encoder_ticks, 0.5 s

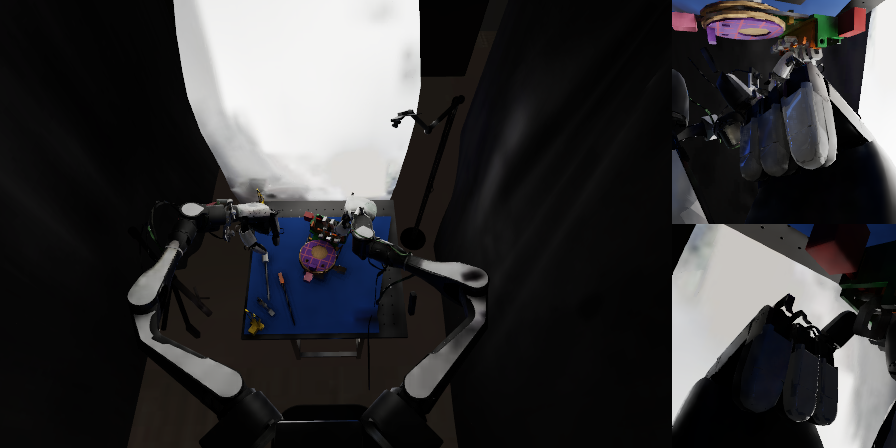R joints -11 -79 67 -75 -56 49, 538 -44 115, 28 78 -56, -93 38 6, 20, tips 47 97 65, 49 50 71, 27 75 4, 40 74 -11, 54 71 -26. L joints 16 -63 102 93 -61 -60, 438 167 156, -73 -62 -29, 65 -76 1, 27, tips 30 -102 71, 28 -51 74, 13 -73 13, 26 -76 -3, 41 -77 -15. Camera -139 -24 1206, 53 0 -85, 0 -100 0
1920,1144,2813,1197,1412,2603,20,47,97,65,49,50,71,27,75,4,40,74,-11,54,71,-26,2234,1326,3211,3106,1348,1360,27,30,-102,71,28,-51,74,13,-73,13,26,-76,-3,41,-77,-15

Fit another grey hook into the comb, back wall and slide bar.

1921,1139,2825,1195,1415,2600,0,47,97,65,49,50,71,27,75,4,40,74,-11,54,71,-26,2234,1326,3211,3106,1348,1360,32,30,-101,71,28,-52,73,13,-73,13,26,-76,-3,41,-77,-15
